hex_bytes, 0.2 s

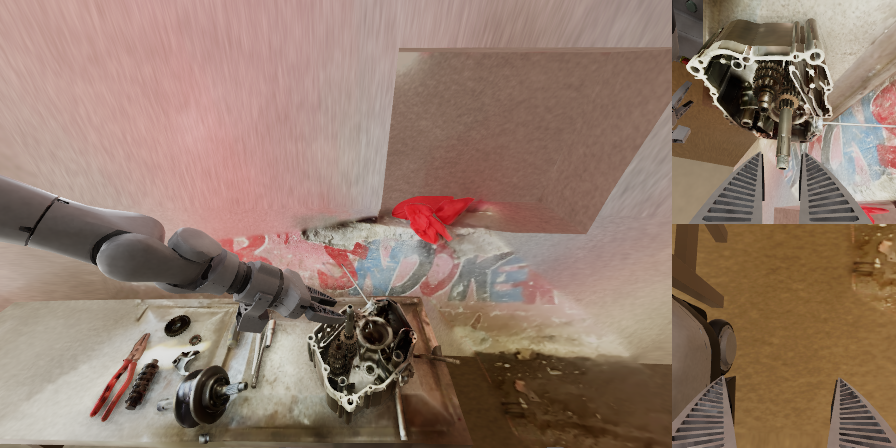R 434 841 107, 0 99 14, 100 0 -1, 119. L -2 480 377, 69 68 27, -41 6 91, 42. Base. Camera 721, 0 54 84, 100 0 0

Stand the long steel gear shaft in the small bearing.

8008008008008008000227EB80F6CA7F27EF7EAA31800800800
